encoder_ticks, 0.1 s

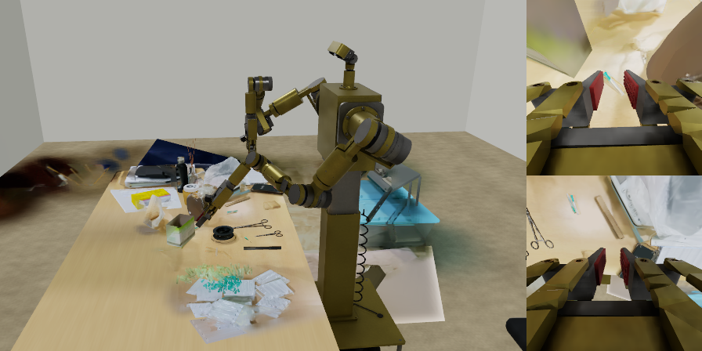R joints -33 78 -149 118 69 -123 -93, 361 -248 198, 0 0 -100, 8 -100 0, 21. L joints -118 -114 157 -63 19 80 -71, 600 18 25, 64 -2 -77, -2 -100 1, 29. Camera 527 1774 862, -10 -93 -34, -99 11 0
1675,2940,348,3395,2831,646,990,21,702,755,3839,1332,2265,2963,1242,29

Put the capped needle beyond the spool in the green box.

1675,2940,348,3395,2831,646,990,24,711,750,3828,1335,2279,2958,1251,31
